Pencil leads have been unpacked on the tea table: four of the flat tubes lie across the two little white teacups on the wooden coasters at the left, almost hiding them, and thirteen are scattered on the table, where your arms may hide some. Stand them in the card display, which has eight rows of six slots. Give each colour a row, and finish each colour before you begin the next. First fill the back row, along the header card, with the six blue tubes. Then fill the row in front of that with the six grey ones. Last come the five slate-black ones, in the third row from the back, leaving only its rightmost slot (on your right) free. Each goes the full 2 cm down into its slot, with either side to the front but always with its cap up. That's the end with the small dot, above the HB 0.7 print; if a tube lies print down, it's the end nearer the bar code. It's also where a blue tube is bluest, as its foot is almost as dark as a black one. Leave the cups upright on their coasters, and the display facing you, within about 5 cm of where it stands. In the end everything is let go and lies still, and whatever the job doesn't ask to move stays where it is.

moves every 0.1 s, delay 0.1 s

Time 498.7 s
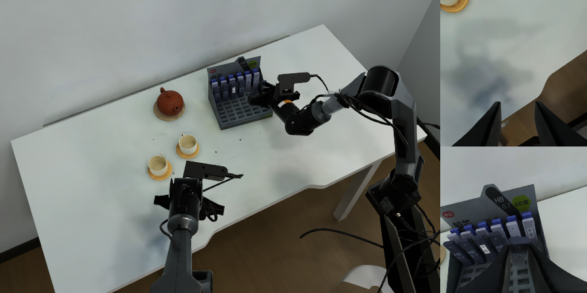C557 R533750465464533587593522530017 L482747358497596526599507486031

R492495515504501503490
R492494513504501504490
R493494512504501504490
R493493511504501504490
R494492510504501504490
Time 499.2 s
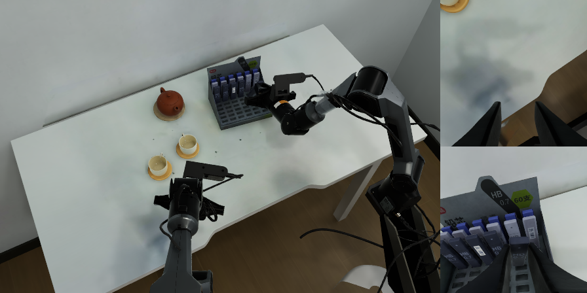C557 R532754468464533587593520531017 L482747358497596526599507486031

R494492510503502504490
R494493510503502505490
R494493509503502505490
R495492508503501504490
R495491507503501503490
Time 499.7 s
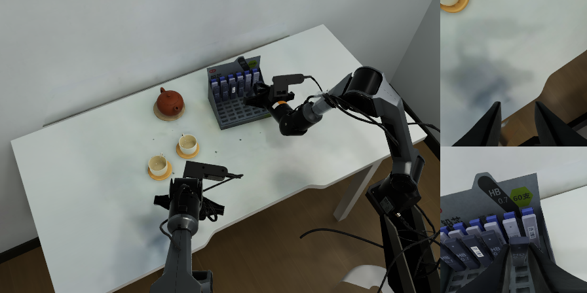C557 R531756469464531588593521531017 L482747358497596526599507486031

R496492506502501503490
R496492506502501503490
R496492506502501503490
R497492505502501503490
R498493503
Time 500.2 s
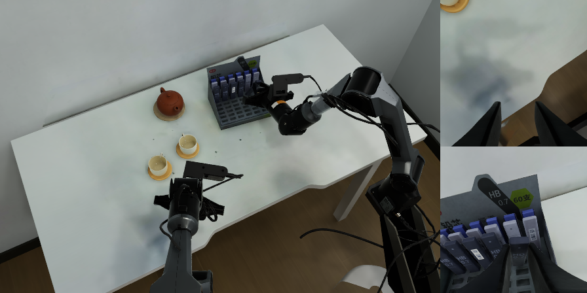C557 R530756470464531588593522530017 L482747358497596526599507486031

R498494502
R499495501
R499497500
hold
hold
